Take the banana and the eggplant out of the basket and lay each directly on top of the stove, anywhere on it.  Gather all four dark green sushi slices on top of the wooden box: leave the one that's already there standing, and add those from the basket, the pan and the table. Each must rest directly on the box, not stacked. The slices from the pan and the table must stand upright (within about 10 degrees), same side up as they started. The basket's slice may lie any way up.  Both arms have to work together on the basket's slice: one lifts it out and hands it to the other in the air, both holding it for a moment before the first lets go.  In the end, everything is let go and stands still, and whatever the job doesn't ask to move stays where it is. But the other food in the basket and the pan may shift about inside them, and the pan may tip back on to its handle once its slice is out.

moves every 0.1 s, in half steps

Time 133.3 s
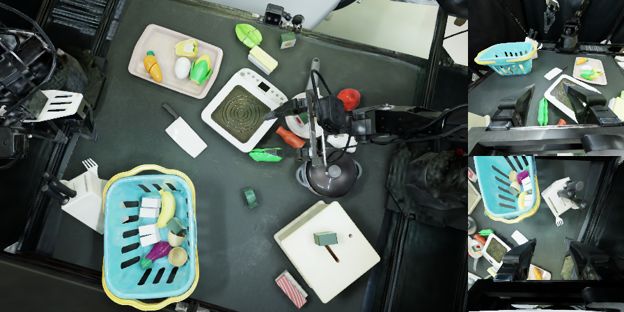C581 R422649282515590459402518504061 L513654285404528494495502600061

R505498495500498500500 L503500503507502498500
R509498490500494502500 L507502504512502495500
R520494476501488504500 L512500509523506489500
R531490466501482504500 L516498512532508485500
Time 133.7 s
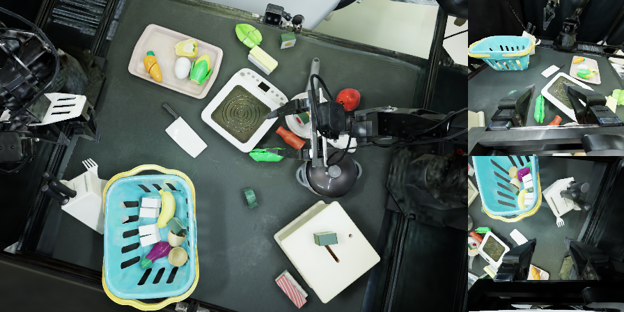C581 R423650281515591461401515499061 L514655286406534499496491600061

R540482456499480504494 L519496515535508482500
R543478453500478502494 L523498516534508480500
R545478451499474504494 L524500518532508477500
R543476451499474504500 L525500516532506477500
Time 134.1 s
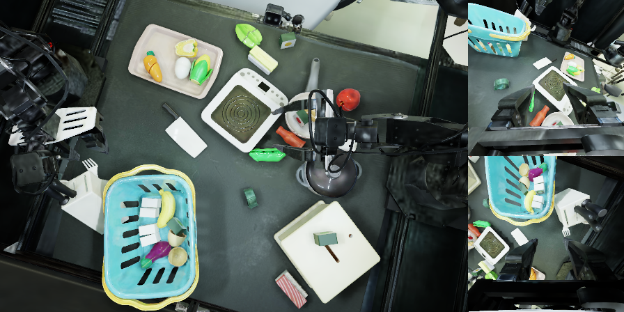C581 R429649274516592465402511483054 L518656289411545512497469595061

R542478455501472504495 L525500516531504475500
R542478457501472504500 L524500518528504472500
R540478456500478502500 L522498520524502469495
R540478456498484501500 L517494521522502470495
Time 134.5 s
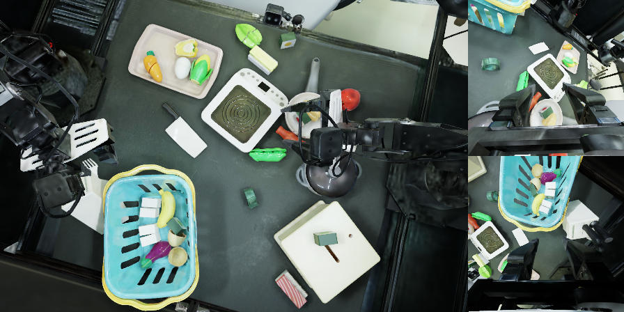C581 R435647267517594470406507467050 L524659292422559522490454588058

R542480455498488500500 L517492521520498468495
R545478453498488500500 L519494521519496466500
R545484453498490500495 L518494519511496464500
R543490451498490500495 L518496519505498464500
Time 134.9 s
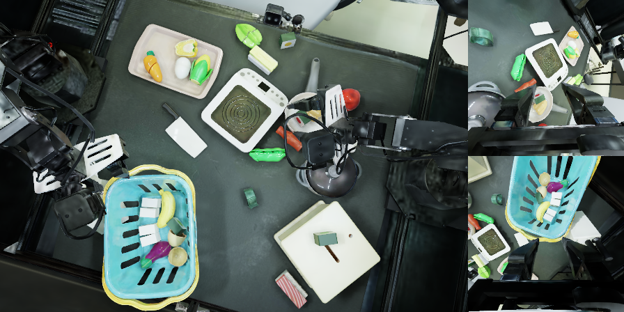C581 R441647260517595472408505461047 L529660295437573527474447581055

R542494455498488500500 L517496516501496463500
R540494454496484499500 L518498519499496463500
R540494456498480501495 L518500519495494464500
R540494456498476501495 L519500523493494463500
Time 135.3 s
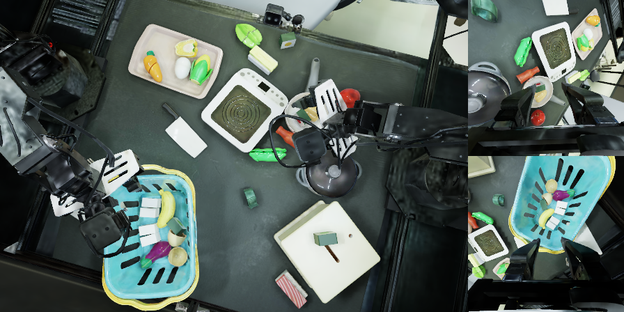C581 R447649254517595476413503450043 L533662297456587524456456578055

R540494456499474504494 L519500523486494464495
R540496454499472504500 L519500521484494465495
R540496456500476502495 L517500521481494470500
R537492458498480501500 L514500520480494474500
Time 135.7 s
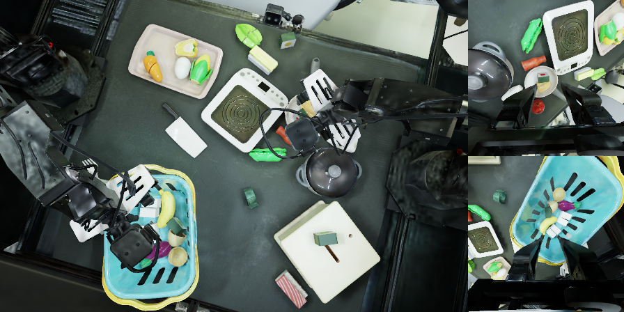C581 R453652247517597481423501436037 L538664299476596513443475578051

R529490466498484500500 L508496516483496484500
R526486471497488497500 L507494514484496488500
R523484475497490497500 L503494513486496490500
R520482476497492497500 L503494513488498491500
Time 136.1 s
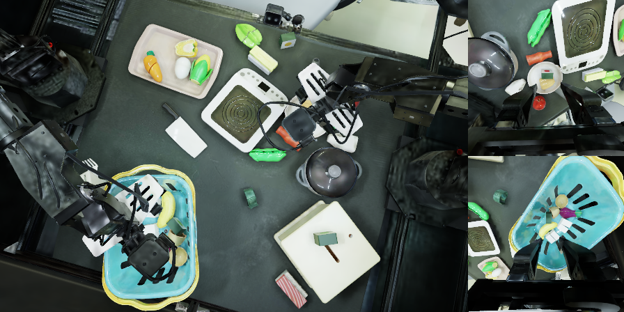C581 R456654243516597483429500430036 L540665301486599503437489577051

R517482480497494497500 L501492513489498493500
R517480482497494497500 L500492510491498496500
R514480485495496497500 L498490510494500499500
R514480485495496497500 L499490512493500496500
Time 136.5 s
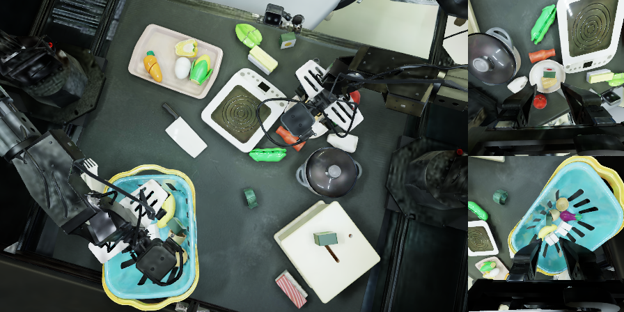C581 R458655242516597484431500428036 L542666301491600497435497576051

R515480483495494497500 L499490512491498496500
R516478483495494497500 L501492513491500496500
R511478488495498497500 L497490512
R510476492495500495500 L496490509
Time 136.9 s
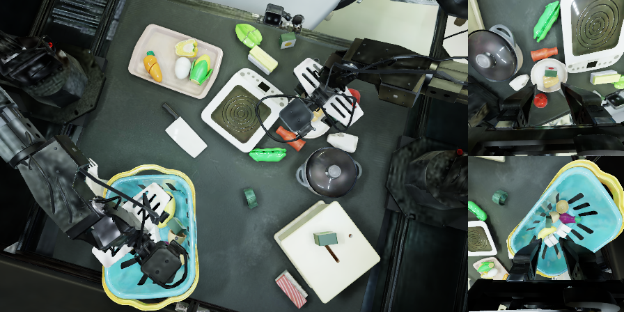C581 R459655240516598485432499426036 L542666302495600492434503575051

R508476494495500495500 L494488509
R508476494495500495500 L494488509
R508476492495500495500 L494488509
R508476494495500495500 L496492507
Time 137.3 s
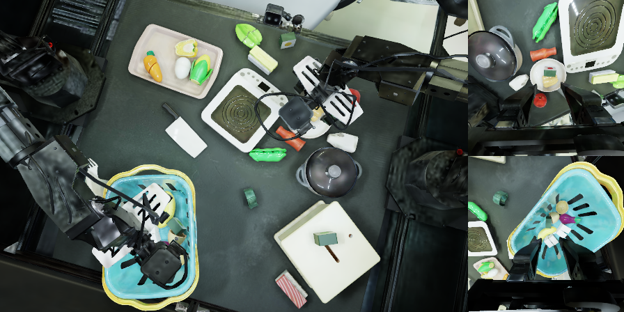C581 R459654240516597484432499426036 L542666302494600492435502576051

R507478496 L497494503
R505484497 L500496502
R503486497
R502488499
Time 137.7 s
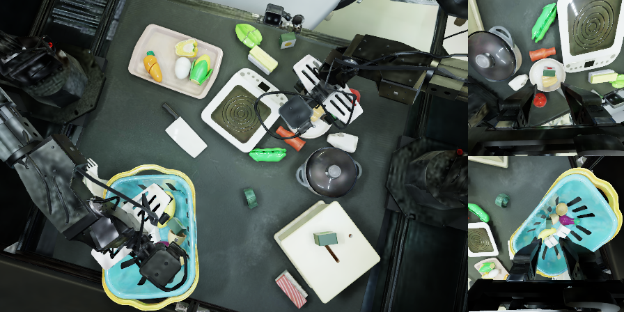C581 R460653239517597483432499426036 L542665302494600492435502576051

R500494500
hold
hold
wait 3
R500512500 L498504500
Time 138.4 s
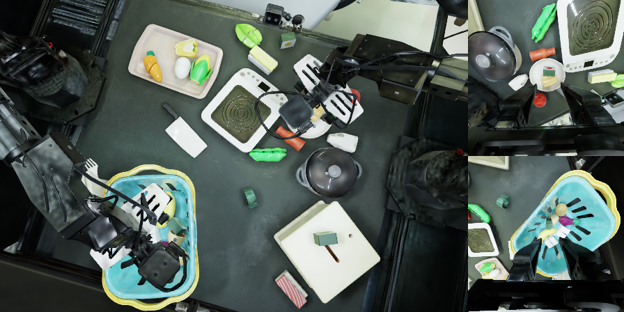C581 R460652239518597482432499426036 L542665303494600492435502576051

R500524500500502498500 L498510500500502500500
R499550504501506496500 L496522499502508500500
R496578507503508497500 L495538497500512500500
R494590507505510495500 L498552491499514498500
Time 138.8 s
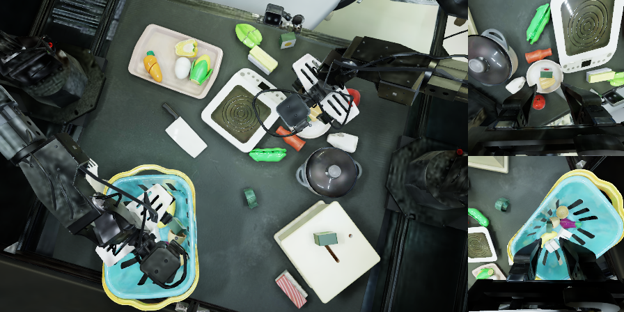C581 R461658239522595480431500428036 L540667304491599494439499579051

R492598508505510495500 L499558489497516495500
R492574508506508500500 L501544488497510495500
R494564509506506500500 L501538486497506495500
R496566507506506500500 L501536486497506497500
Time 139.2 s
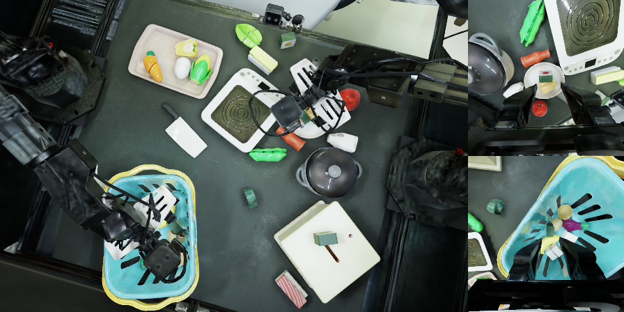C581 R461667239524595479428503431036 L539673304491599495444499583051

R496564507506506501500 L501538486
R494558507505504503500 L503538486
R494552507505502503500 L503536486
R496552507507502504500 L505536487
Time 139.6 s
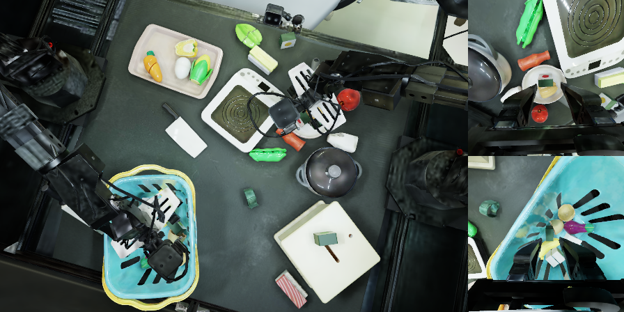C581 R462673238525594478427504432036 L539677303490599495445499584051

R496542509507500504500 L505528487
R495540511507500506500 L505524487
R496536507505500503500 L505520487
R496538507505500503500 L506522485
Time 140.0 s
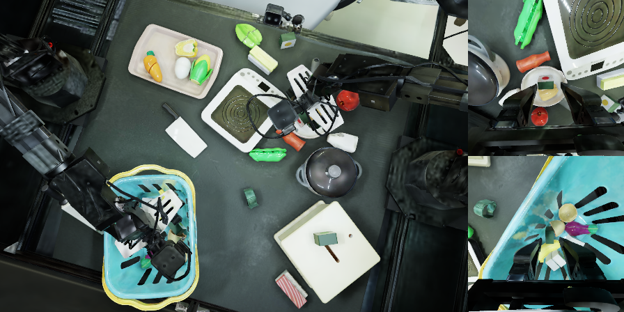C581 R462676237525595479427504432036 L539679303490599495446499584051

R496532509505500503500 L508520485
R496534509505500505500 L507516487
R496534509505498505500 L507514487
R498534510 L507514487
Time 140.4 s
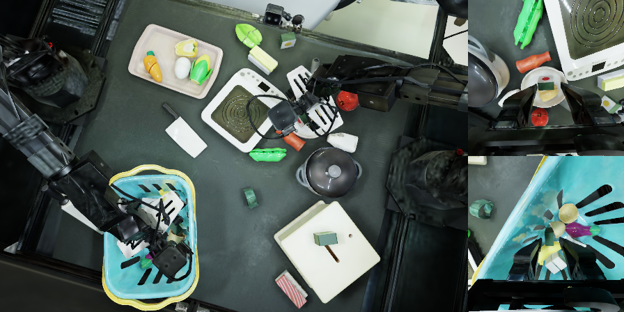C581 R462678237524595479426504432036 L539680303490599495446499584051

R496530509 L507514487
R498524510 L507514487
R498522510 L504508491
R498520510 L503506495
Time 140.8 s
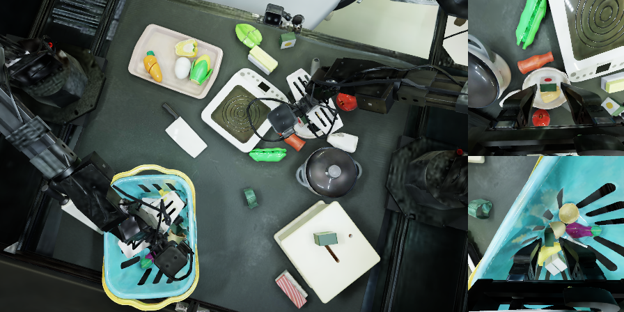C581 R462679237524595480426504432036 L539681302492599494445501584051

R498520510 L503504497
R498520510
R498516510 L500500500500500500474
R499508506 L500498500502500500474
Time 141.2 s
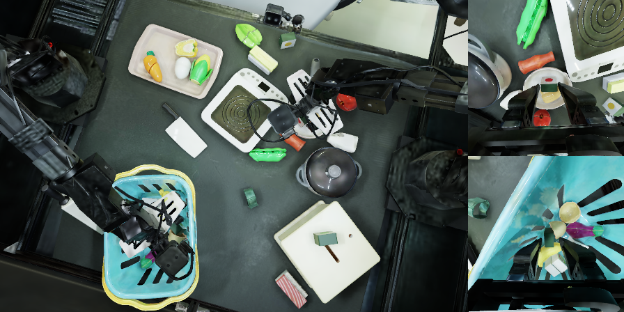C581 R462681237523595481426504432036 L539682302492599493445501584038

R496508507 L500500500500500498485
R499506506 L500500500500498500488
R499504506 L500498500500498500488
R499502504 L500500502500500500488
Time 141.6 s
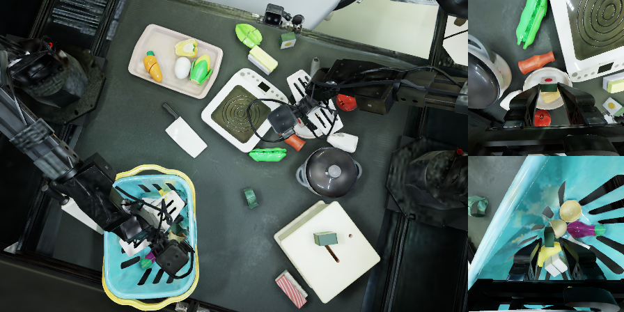C581 R462682238523596481427504432036 L539682302492599494446501584036

R501502502500500500474
R502500500500500500474
R500500502500500500485
R502500500500500500490
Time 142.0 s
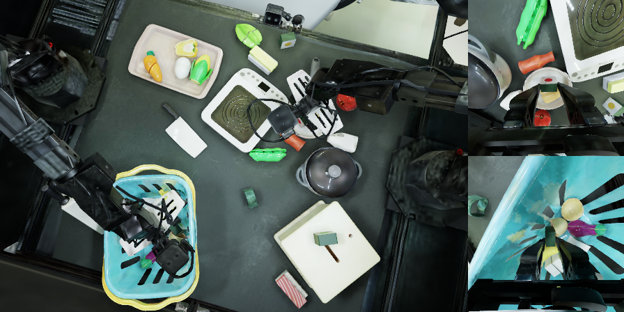C581 R462682238523596481427504432020 L539682302492599494446501584036

R502500500500500500490
R502500500500500500490
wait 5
R498488501 L498486500
R496478501 L498472500
R487444501 L498436501
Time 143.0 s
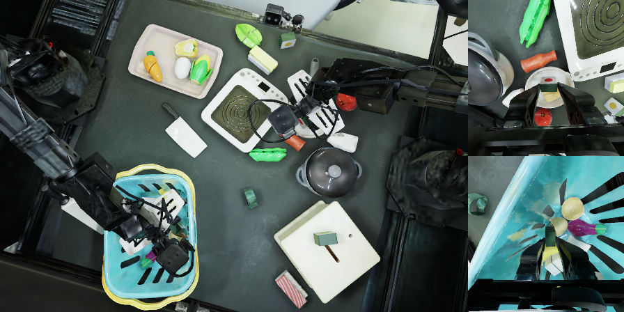C581 R461681239522596483427504432020 L540680301494600492445503583036

R480414497 L495404503
R482380489495502497490 L499398487
R481366485495504495490 L503404470
R496372483501506486490 L506426458
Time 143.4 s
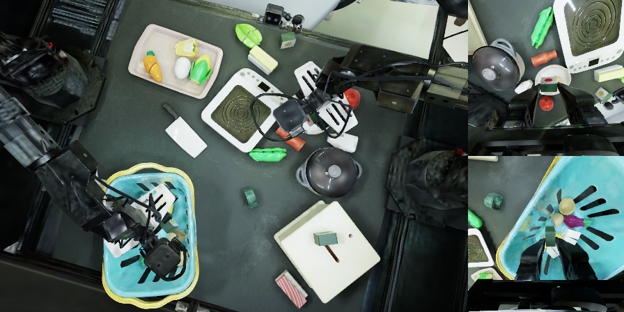C581 R460665241522596485428506431020 L541665298494600492445503584036

R509386480511508480490 L508444451
R513408481511506480490 L508462459
R523412483514506479490 L513470456
R531410485516506475490 L516472452
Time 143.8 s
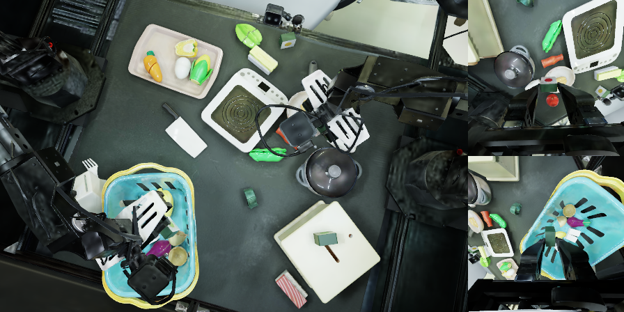C581 R464651240532594493427520434020 L543658290493599493445502584036

R531420483516506477490 L515476454
R529422482516506477490 L515476454
R531418483518508478490 L518476453
R529422482515508479490 L515478454
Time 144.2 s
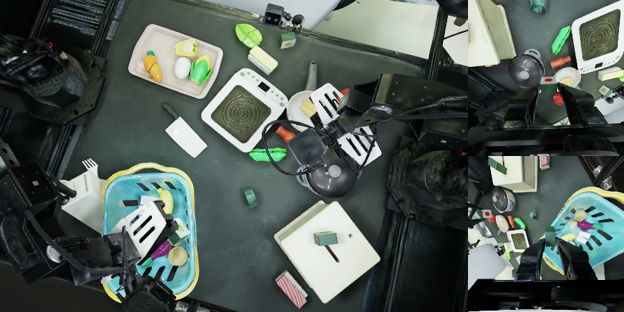C581 R471639240543590503429536440020 L545654282492599493445501584036

R531422483516508477490 L516476450
R537420484519506474490 L520474445
R527434484515506479490 L517480457
R527436484515506479490 L516478452
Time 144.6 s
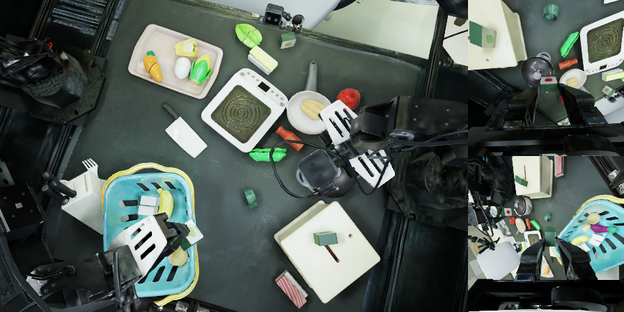C581 R477628239553584512433551447020 L547649273492599493445501584036

R535434484518506476490 L520476443
R546432482519506474490 L524478430
R550434481519508474490 L525484424
R555442485519506474490 L525490426
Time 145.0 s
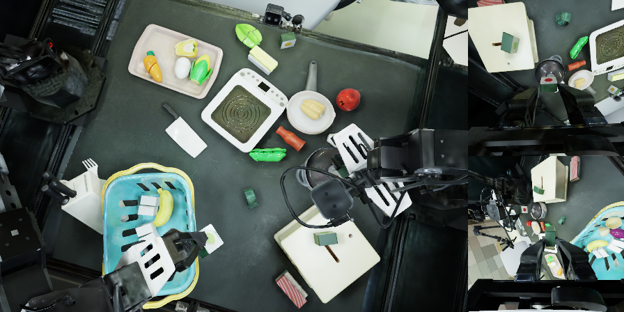C581 R487620237564574521438566457020 L551645261492599493445501584036

R559446486517504473490 L525496426
R565460487516504475490 L524498428
R572466491516504475490 L525498426
R576480494517504473490 L525498426
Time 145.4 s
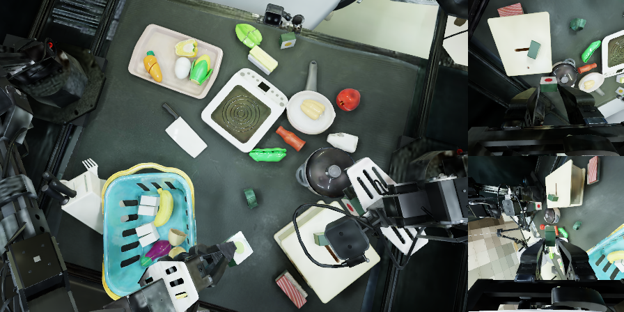C581 R498617235574562527446578469020 L555644248492599493446501584036

R574488492517504471490 L525498426
R564504491520504470490 L524498428
R550512490520504470490 L520498435
R531506493514504477490 L512498453
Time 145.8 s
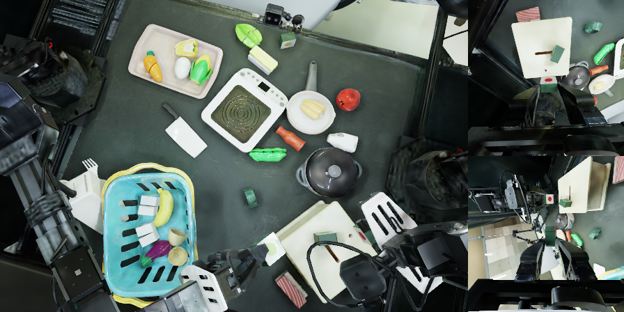C581 R510620234582547532457588481020 L560644235493600493445502583036

R517512496511504482490 L508496461
R509514496510504484490 L503494464
R507514498510502486490 L501492463
R503510497507502487490 L501494469
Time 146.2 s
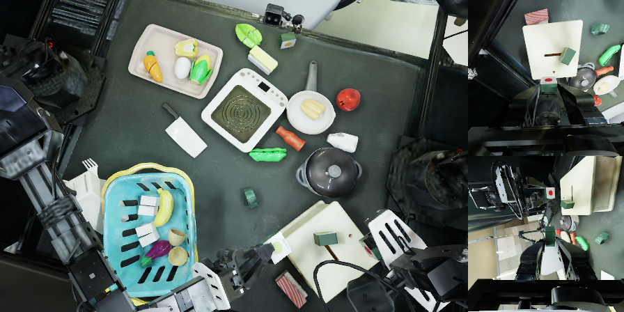C581 R512625234586538534463592488020 L562644229493600494445501583036

R501504494505502489490 L498494475
R500496494502502490490 L496494484
R497496495500502492490 L495494486
R495496495500502492490 L498494485
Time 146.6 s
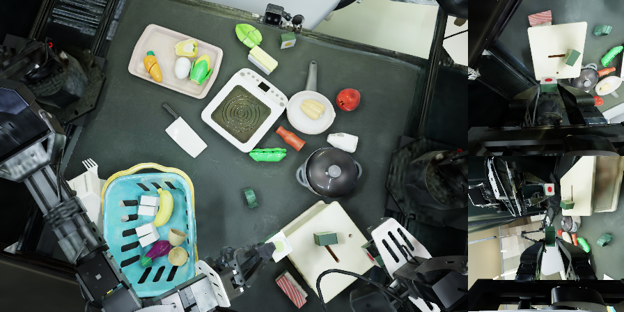C581 R513628234587535534466594491020 L562644227493600494445501583036

R495496495500502492490 L498496483
R493494494502502492490 L498496483
R494496492502502492490 L496494483
R494492492500502494490 L495496488
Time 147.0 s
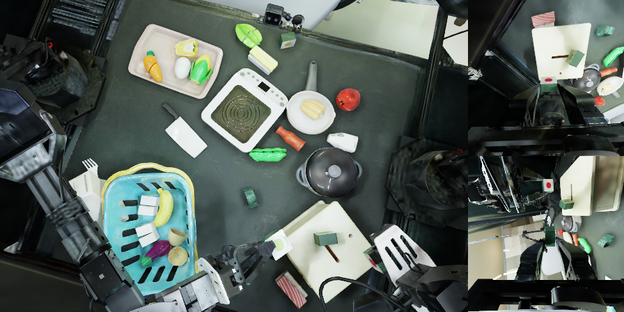C581 R513630235588532535468595494020 L563644224493600494445501583036

R492488492498502493490 L493496494
R492486492497502495490 L493496496
R492484492497502495490 L493496496
R492482492 L493496496
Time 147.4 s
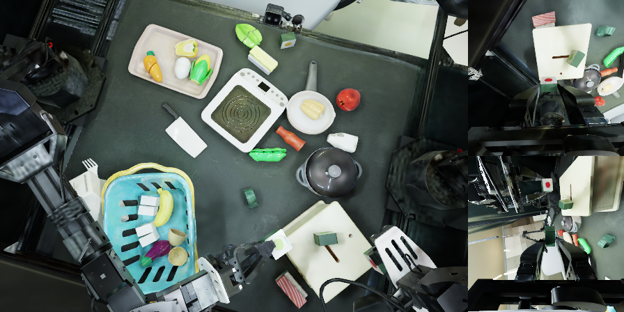C581 R513631235588531535469595494020 L563644224493600494445501583036

R492482492 L493496496
R493482494 L494496499
R493484494 L496498499
R493486494
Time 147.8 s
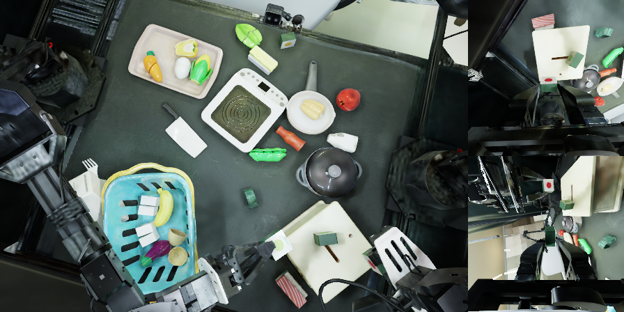C581 R513630234589531535470595494020 L563643224492599494445501584036

R495486497
R496488499
R498488500
R500494500
